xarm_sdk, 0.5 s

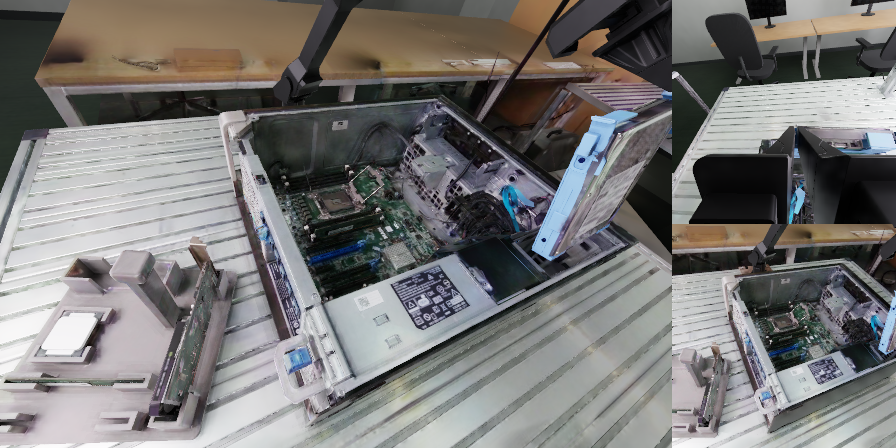R 377 444 343, 70 53 -48, 56 -82 -11, 1. Camera 678 157 398, -66 2 -75, -13 98 14
arm.set_servo_cartesian([376.9, 443.7, 343.3, -167.2, -60.3, 22.8])
arm.set_gripper_position(8)

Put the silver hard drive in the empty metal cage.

arm.set_servo_cartesian([378.9, 444.5, 335.1, -167.7, -59.2, 23.2])
arm.set_gripper_position(0)
